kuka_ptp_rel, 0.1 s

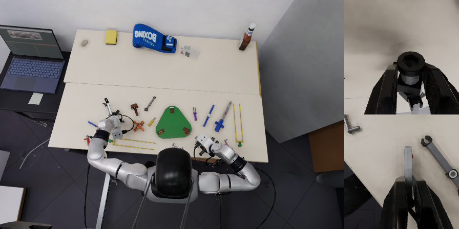R joints -13 -75 10 -46 71 69 6, 186 -147 38, 26 38 -89, 79 -62 -4, 7. L joints -52 81 -55 14 57 -45 -43, 297 337 41, 32 27 -91, -37 92 14, 25. Camera -13 14 1079, 33 1 -94, 6 -100 1

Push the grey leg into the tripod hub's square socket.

R: PTP_REL {A1 0.14, A2 0.13, A3 0.09, A4 0.02, A5 -0.24, A6 -0.06, A7 0.02}
R: GRIP(0.0)
L: PTP_REL {A1 0.09, A2 -0.16, A3 0.00, A4 0.11, A5 0.13, A6 0.00, A7 0.13}
L: GRIP(0.0)
